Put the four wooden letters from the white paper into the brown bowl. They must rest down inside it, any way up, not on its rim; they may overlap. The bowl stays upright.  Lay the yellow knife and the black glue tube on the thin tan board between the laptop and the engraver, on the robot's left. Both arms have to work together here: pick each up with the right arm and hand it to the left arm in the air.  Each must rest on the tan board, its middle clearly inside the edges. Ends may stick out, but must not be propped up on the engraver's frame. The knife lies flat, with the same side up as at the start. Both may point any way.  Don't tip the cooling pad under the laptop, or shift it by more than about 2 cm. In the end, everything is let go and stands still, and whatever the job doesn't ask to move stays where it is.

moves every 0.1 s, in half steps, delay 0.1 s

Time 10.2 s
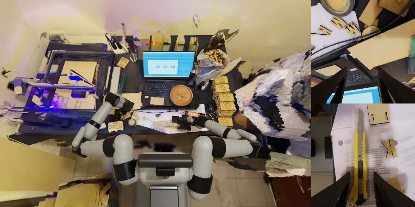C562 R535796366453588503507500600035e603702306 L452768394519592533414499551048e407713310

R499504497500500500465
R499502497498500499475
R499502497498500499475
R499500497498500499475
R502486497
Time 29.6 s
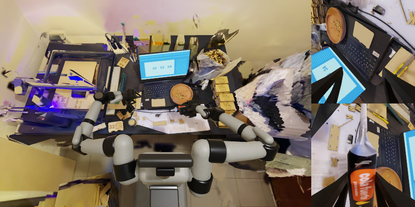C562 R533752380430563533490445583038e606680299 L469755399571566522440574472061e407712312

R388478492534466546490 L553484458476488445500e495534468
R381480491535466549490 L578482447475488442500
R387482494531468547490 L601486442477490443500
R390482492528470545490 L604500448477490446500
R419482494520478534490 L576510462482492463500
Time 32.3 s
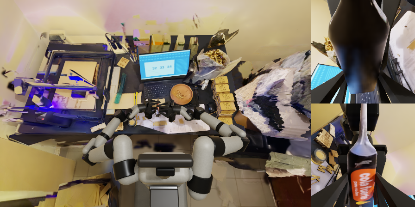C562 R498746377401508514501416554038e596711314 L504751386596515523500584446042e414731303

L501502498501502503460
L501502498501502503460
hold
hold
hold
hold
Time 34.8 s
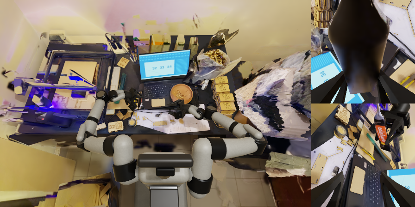C562 R516749379414546523483432571055e604689306 L471756402569571514436570468042e412713318

R540524506473520446500 L425528566523518565490
R537526507473520446500 L428540563523518565490
R532532509472522448500 L436558561519518565490
R519534506471520449500 L445566558520520564490
R511538504471518449500 L464578549516516550490
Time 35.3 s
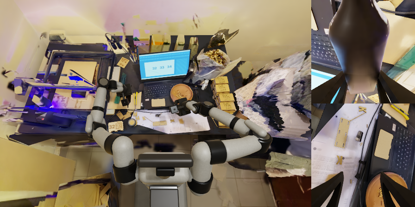C562 R528758381452585520474464589055e602679308 L449768417519595523403522491042e423711330

R509540505474518449500 L474588538513512539490
R510540508474518451500 L493590517505508519490e524502511
R505538507475516454500 L502580501e516494509
R502526505483512468500 L495542504
R496516503490506481500 L490512515
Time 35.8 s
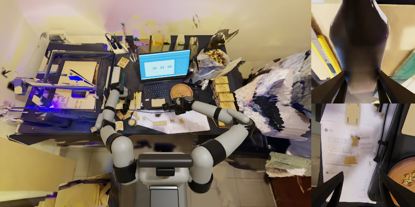C562 R531768383493600503481496598055e591681322 L445789422500596527400500500042e432715334

R501508498494502490500 L500500512
R506506501498502495500 L505498507
R504502497 L503498504
R504502497 L500498504
R504502497 L500498504
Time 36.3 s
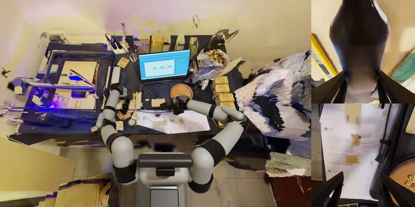C562 R530769383498600500482500598055e587682326 L444790423500596529400500500042e433715335

R505504498 L500498504
R503502499 L501498503
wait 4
L500498500500500500515
L500498500500500500515
L500500500500500500514
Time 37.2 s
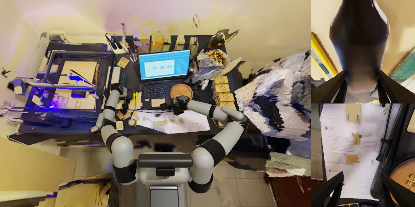C562 R531769383499600500483500598055e587682326 L444790423500596529400500500046e433715335

hold
hold
hold
hold
R499502497500500500482 L500486500
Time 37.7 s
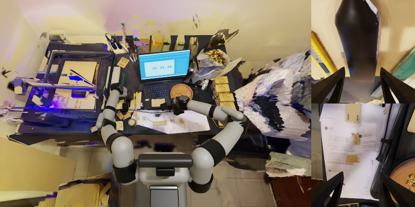C562 R531769383499600500483500598055e586682326 L444789423500596529400500500054e433714335

R497506496500500500482 L500472500
R495512493500500500490 L508438490
R490516490 L511414483
R485524485 L524434461496494500482e452490471
R483532481 L534474439488488500482e451490468
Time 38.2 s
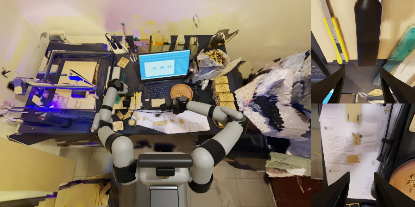C562 R530771382500600500483500599036e586683327 L447776422500595530400500499051e428714332

R481544476 L551510409479482500490
R482548479 L560514401479476497500
R485554482 L565518392477476496500
R487556486 L565522392474476497500
R495552493 L563524400474476497500
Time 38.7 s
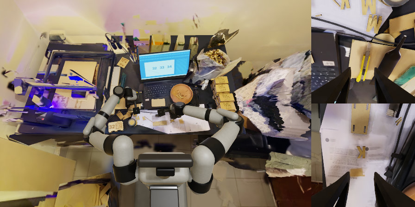C562 R527781378500600500482500598036e584689328 L463775400498599514402501481036e418713323

R497546494 L561526406477476496500
R497536498 L542552432485484498500e495504488
R497530498 L526576453491494500500e506510494
R497520498 L504566484
R497514498 L495544504
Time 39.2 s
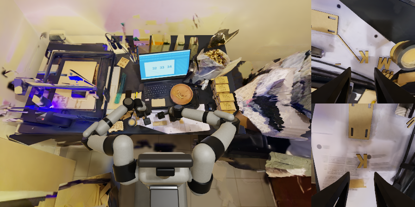C562 R527790377500600500483500599036e583695329 L475787382499600499405499468036e416715319

R498508499 L502524501
R497506498 L504512497
R497504498 L501506498
R498504499 L501504498
R498504499 L500504500
L500504500
L500504500
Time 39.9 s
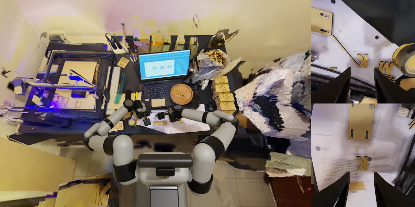C562 R526791377500600500483500599036e583696329 L475791383499600500405499467036e417718319

hold
hold
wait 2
L485494506500508500505
L471488511500516500505
L440490526500530500500
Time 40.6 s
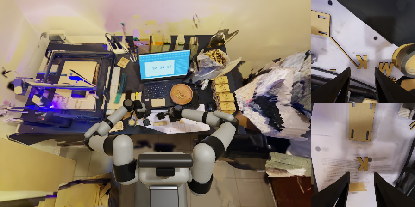C562 R526791377500600500483500599036e583696329 L474791383499600499404499472038e417717319

L415488542502542501500
L424498538502534501500
L457506524502522501500
L492506510501512498500
L505500503
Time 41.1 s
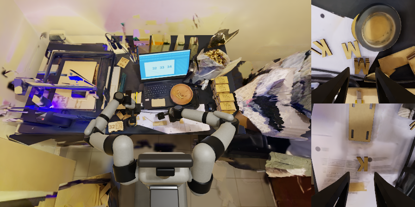C562 R526791377500600500483500599036e583696329 L458792389499600500400499497039e418714323

L500496504
L499496502
L499496502
L499496502
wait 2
R498516499 L500512509
R496532500 L500526516500502500500
R496534495 L502528513
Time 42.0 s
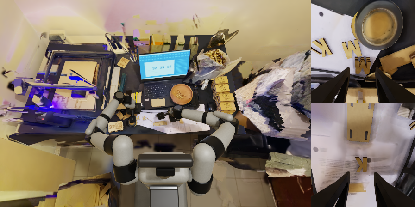C562 R526793377500600500483500599036e582697329 L458792391499600500400499498039e420715324

R496524495 L506526501
R497514498 L505520496
R500510500 L499514497
R498508499 L501510498
R500506500 L498510499
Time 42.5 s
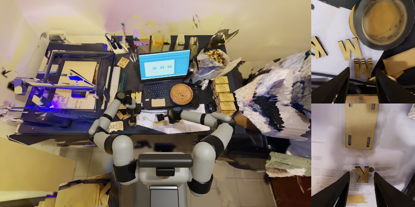C562 R526798377500600500483500599036e581700330 L459796392499600501400499499039e423718325

R500504500500500500464 L499508497500500500460
R500502500500500500464 L499506497500500500460
R499500502500500500477 L499504497499500502473
R500502500500500500483 L499504497497500501473
R501502498500500500483 L499504497498502499473
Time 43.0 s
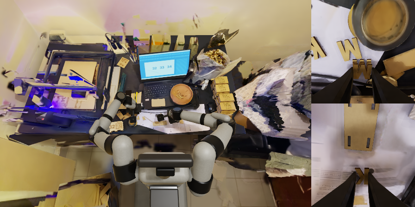C562 R526798377500600500483500598018e581701330 L458797392499600501400499499028e423719325

R501502498500500500483 L501502498
R501486498 L499490497
R501472498 L499476497
R500448500 L500450500
R507432504 L497428505
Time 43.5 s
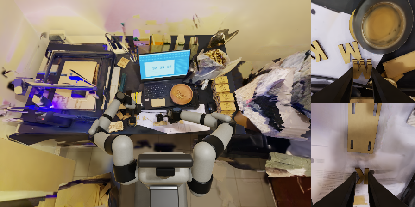C562 R524796376498600500482499598018e581700329 L458796390500600498400500499028e422718325

R509442505 L498432512
R508460502 L494452510
R507480499 L496478503
R505490496 L501492498
R505496496 L502496501
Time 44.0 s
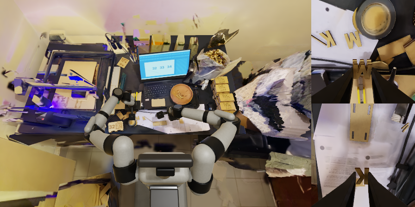C562 R525786377499600501482499598018e583693329 L458786392500600500400500499028e419711325

R505496496 L502496501
R504498497 L502494501
R504498497 L502494501
R502498497 L502496501
hold
hold
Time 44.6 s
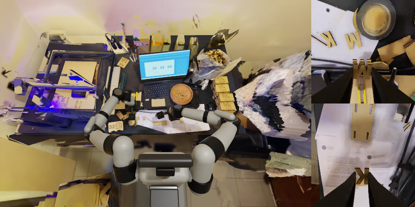C562 R525786377499600500482500598018e583693329 L458786391500600499400500499028e419711325

hold
hold
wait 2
R507490516500498500490
R515482527501496498490
R532462561505492498490
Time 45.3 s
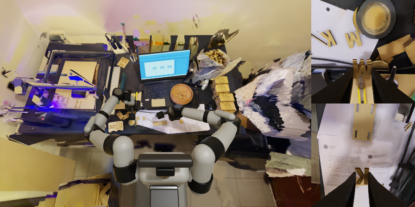C562 R526786377499600499481501598018e583692329 L458785392500600500400500499028e419711325

R546444590510488499490
R558434614513486498490
R562438615511486497490
R562460615511484497490
R560476618511482497490
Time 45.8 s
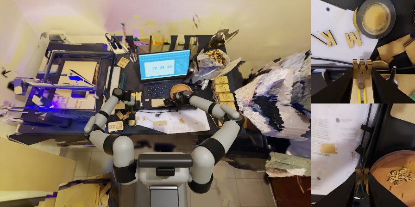C562 R538773400500600506470494595018e583686329 L458785392500600500400500499028e419711325

R550502608508484498490
R538520592507484499490
R520558555502488501490
R508582532500492500490
R491574511 L513496505500492500490
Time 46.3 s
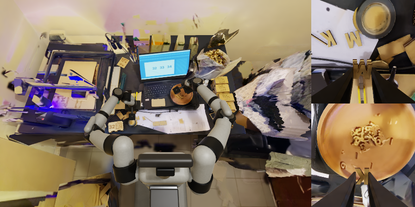C562 R553774424503599513460489591018e576691335 L458785392500600500400500499028e419711325

R483552502 L526492510501486498490
R483522502501498503515 L559482526503470495490
R487504507503498504515 L589474538505458491490
R496484503503498502514 L614468543507450488490
R498468499 L620466544507448488490
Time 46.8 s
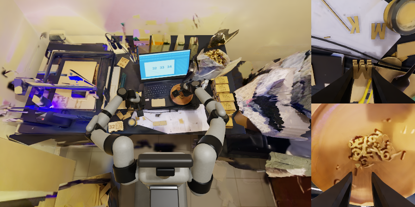C562 R551783424501599512459490591030e573696337 L470782398502600502404503473028e422712327

R512436482502498501500 L621468542504446489490
R531420465500496500500 L623474539502446488490
R561440431497488496500 L625474539503446486490e567516532
R582464410494480494500 L623472543505446487490e578506537
R591484390490474497500 L621470549508446490490
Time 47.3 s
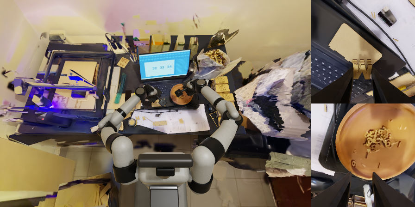C562 R555769415500599512452489587031e584685329 L499775408509599508429512430028e436717333

R588490387491472500500 L619468557510444490490
R584486391492474498500 L626482549507446488490
R576480400494476499500 L628492546505446487490
R555484430498482499500 L612506542506452490490e636478519
R540492453498488499500 L597514536508460490490e630468508
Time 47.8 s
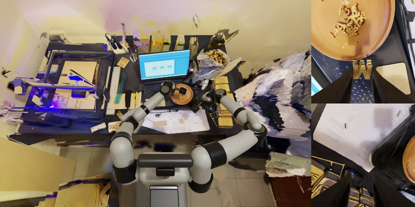C562 R574766387499600503434498575031e597674312 L526772420511598518472520406028e463718340

R516498479500494500500 L563534526506472494490
R498500495 L541554516503482495490
R496502500 L520552504501492498490
L510544494
L505520498502500501515
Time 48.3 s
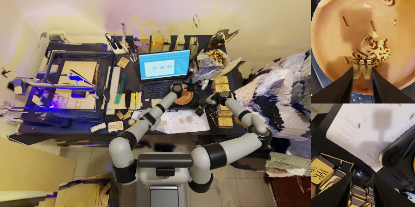C562 R578766383500600502431498572031e599671308 L537781426510597523491523403028e485712341

L504504500503500499515
L502500501503500499514
L497504501
L495506502
L497506501
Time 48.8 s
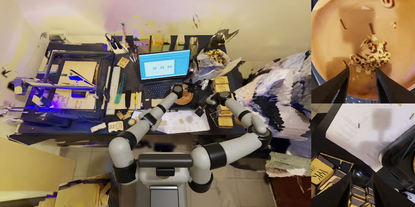C562 R578766383500600502431498572031e599671308 L538782426510597523491524403040e486712341

hold
hold
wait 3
L498482499
L495466497
L478442486497500501500
